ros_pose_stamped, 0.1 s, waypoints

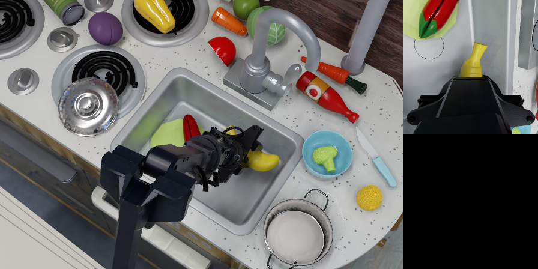R 348 29 60, 51 -5 -86, 86 -8 51, 31. Camera -22 -142 953, 36 25 -90, 57 -82 0
pose: {position: {x: 0.3479, y: 0.0288, z: 0.0596}, orientation: {x: 0.714, y: 0.649, z: 0.177, w: 0.196}}
gripper: {position: 0.0313}

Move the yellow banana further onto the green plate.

pose: {position: {x: 0.3445, y: 0.0310, z: 0.0609}, orientation: {x: 0.710, y: 0.654, z: 0.176, w: 0.194}}
gripper: {position: 0.0000}
